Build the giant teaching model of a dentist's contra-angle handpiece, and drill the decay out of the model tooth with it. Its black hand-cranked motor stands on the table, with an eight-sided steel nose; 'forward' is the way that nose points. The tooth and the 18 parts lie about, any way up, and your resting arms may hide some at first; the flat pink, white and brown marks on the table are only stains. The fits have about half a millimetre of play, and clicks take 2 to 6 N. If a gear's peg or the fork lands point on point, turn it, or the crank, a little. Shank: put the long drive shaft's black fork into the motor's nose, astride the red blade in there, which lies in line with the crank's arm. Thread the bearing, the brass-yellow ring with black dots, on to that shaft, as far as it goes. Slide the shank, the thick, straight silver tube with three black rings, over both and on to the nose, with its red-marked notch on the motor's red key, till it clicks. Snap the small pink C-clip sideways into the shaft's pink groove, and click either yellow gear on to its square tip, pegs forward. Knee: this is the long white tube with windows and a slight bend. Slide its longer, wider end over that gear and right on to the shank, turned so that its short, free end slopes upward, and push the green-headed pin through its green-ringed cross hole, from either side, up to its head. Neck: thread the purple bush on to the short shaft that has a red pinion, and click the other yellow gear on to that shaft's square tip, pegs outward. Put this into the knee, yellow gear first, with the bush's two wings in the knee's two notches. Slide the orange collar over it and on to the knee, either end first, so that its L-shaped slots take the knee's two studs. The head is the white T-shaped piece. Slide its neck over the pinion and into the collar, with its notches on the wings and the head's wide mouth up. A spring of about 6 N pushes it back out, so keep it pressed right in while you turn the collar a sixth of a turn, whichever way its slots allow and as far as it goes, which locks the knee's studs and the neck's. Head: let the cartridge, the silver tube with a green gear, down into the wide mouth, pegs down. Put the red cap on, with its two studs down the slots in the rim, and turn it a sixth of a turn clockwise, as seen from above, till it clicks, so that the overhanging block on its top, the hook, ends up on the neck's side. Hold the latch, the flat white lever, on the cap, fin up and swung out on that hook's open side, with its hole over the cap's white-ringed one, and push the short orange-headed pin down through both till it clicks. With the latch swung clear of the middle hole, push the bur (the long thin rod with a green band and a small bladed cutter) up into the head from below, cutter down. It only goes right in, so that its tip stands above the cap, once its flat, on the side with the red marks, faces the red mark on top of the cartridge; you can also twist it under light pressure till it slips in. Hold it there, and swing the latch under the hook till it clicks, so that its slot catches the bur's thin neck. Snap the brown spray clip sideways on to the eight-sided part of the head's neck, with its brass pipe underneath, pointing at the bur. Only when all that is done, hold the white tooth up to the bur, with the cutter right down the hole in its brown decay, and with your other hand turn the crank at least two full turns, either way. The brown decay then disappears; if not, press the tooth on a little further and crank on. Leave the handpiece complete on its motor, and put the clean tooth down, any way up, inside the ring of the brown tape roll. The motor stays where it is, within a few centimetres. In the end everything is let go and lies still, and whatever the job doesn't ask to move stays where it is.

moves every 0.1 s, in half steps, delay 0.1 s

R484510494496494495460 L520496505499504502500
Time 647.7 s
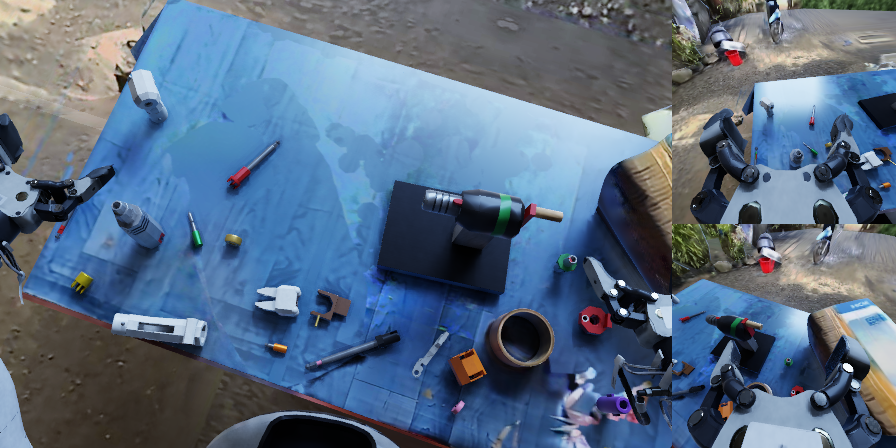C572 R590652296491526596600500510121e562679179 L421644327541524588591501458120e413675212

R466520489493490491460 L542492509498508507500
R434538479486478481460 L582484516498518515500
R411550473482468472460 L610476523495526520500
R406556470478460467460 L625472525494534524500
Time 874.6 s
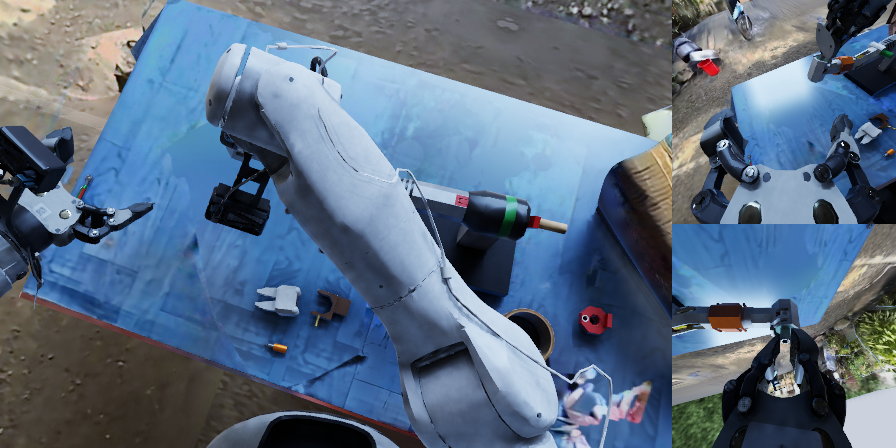C572 R472658336475590535409466522013e533626254 L433654324558531575575513436120e355606215

hold
hold
hold
R500502500500500500516
R500502500500500500516
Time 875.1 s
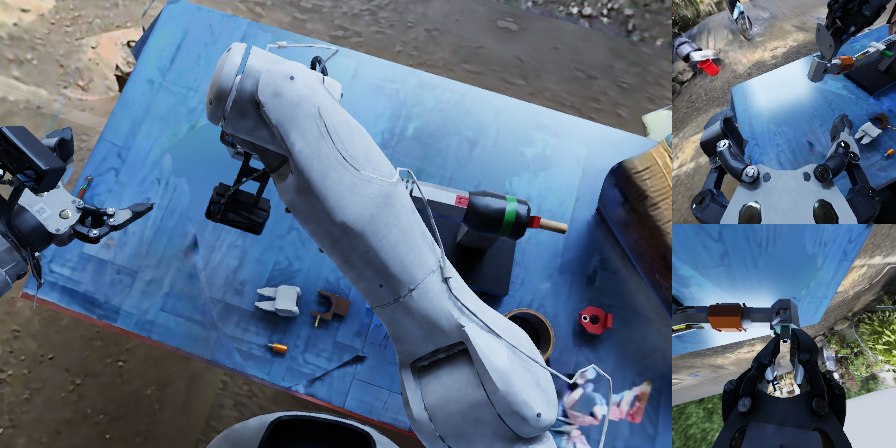C572 R472658336475590535408466522014e533626254 L433654324558531575575513436120e355606215

R500500500500500500513
hold
hold
hold
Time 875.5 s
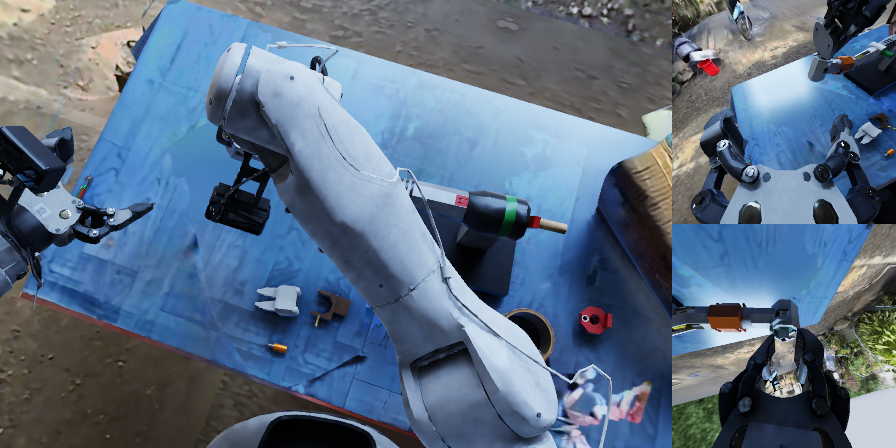C572 R472658336475590535408466522027e533626254 L433654324558531575575513436120e355606215

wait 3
R503488495
R506476490
R507480496
R502492499
hold
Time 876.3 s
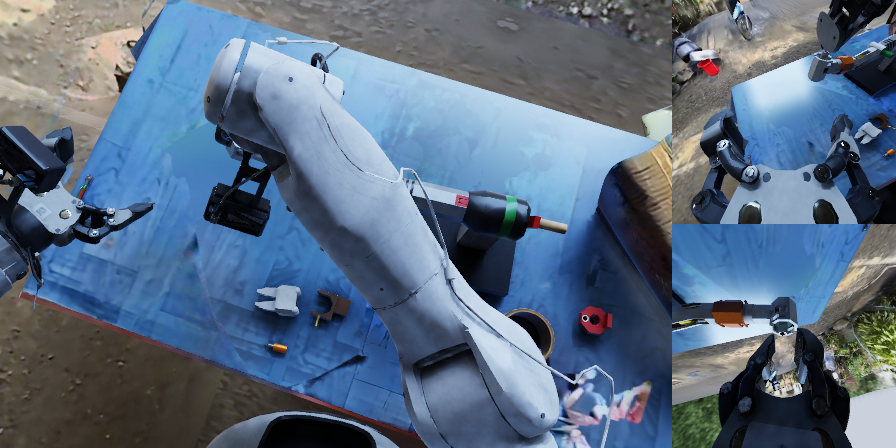C572 R472655334475590535408466521027e533626254 L433654324558531575575513436120e355606215

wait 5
R499492504504496501500
R496484509507490502500
R495470518514482506500
R492460523519476509500
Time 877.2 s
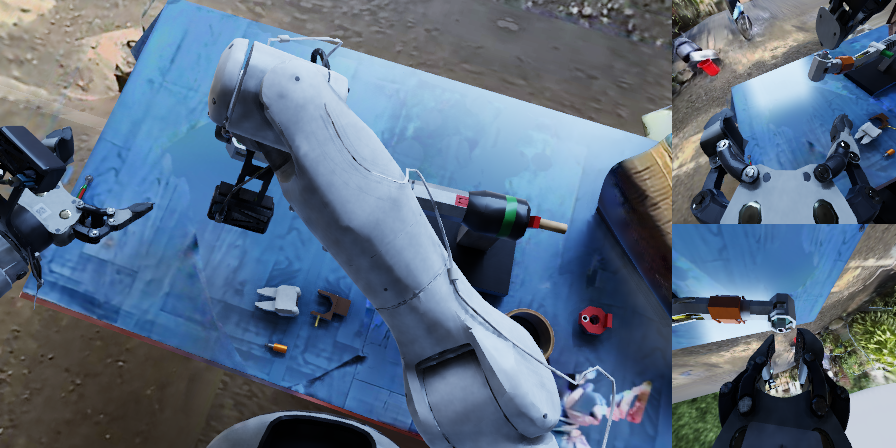C572 R472652336471588538408464513027e535627254 L433654324558531575575513436120e355606215

R513472501517478508500
R531488477512484505500e572534496
R561516445507492502500e606554485
R584534422
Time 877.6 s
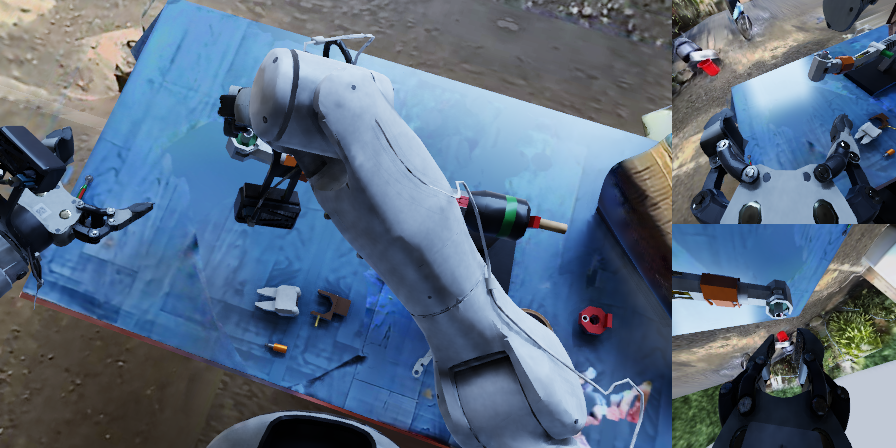C572 R478648333462582542409459499027e547633252 L433654324558531575575513436120e355606215

R593544411
R593544411
R597542417
R599544416
